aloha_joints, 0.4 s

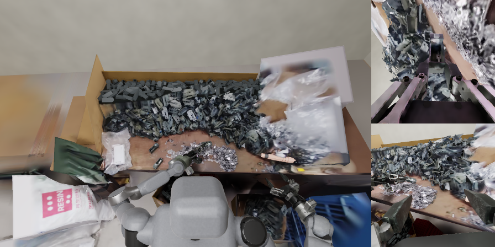R joints -138 58 96 117 62 0 -48, 293 -445 243, 88 38 -27, 39 -92 -2, 88. L joints 28 -62 34 -94 78 3 18, 579 -94 67, 72 -63 -31, 13 55 -82, 25. Camera -104 38 1316, 57 0 -82, 0 -100 1
[0.484, -1.082, 0.601, -1.642, 1.366, 0.054, 0.313, 0.28, -2.405, 1.018, 1.672, 2.045, 1.077, -0.002, -0.833, 1.00]

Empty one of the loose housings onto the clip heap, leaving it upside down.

[0.407, -1.059, 0.700, -1.660, 1.582, 0.018, 0.343, 0.00, -2.405, 1.018, 1.672, 2.045, 1.077, -0.002, -0.833, 1.00]
